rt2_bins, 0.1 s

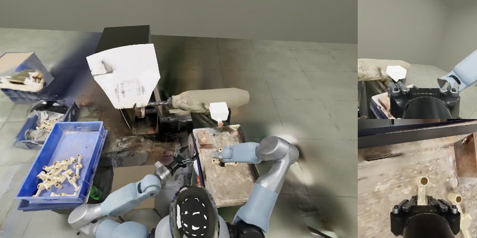R 499 -277 491, 28 0 -96, 94 -20 27, 21. L 424 -59 844, 64 -76 -9, -73 -64 25, 82. Camera -71 34 1744, 63 -3 -78, -8 -100 -2

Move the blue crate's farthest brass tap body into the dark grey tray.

0 128 128 128 127 128 128 157 128 128 128 128 128 128 53
